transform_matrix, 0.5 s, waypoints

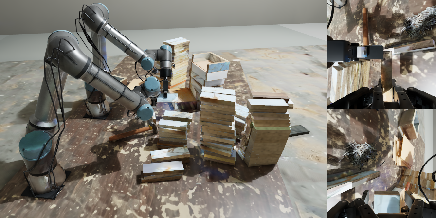R 387 281 148, -10 76 -64, -8 63 77, 74. L 451 305 149, 8 -64 -76, -10 76 -65, 20. Camera 613 -978 819, -12 85 -51, 99 14 0
right matrix: -0.991 -0.083 -0.100 0.387 -0.130 0.632 0.764 0.281 0.000 0.771 -0.637 0.148; gripper: 0.074
left matrix: -0.991 -0.104 0.081 0.451 -0.132 0.756 -0.641 0.305 0.005 -0.646 -0.763 0.149; gripper: 0.020

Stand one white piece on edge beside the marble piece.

right matrix: -0.996 -0.060 -0.069 0.423 -0.090 0.773 0.628 0.195 0.015 0.631 -0.775 0.194
left matrix: -0.977 -0.212 0.019 0.422 -0.212 0.970 -0.118 0.377 0.007 -0.119 -0.993 0.124; gripper: 0.000
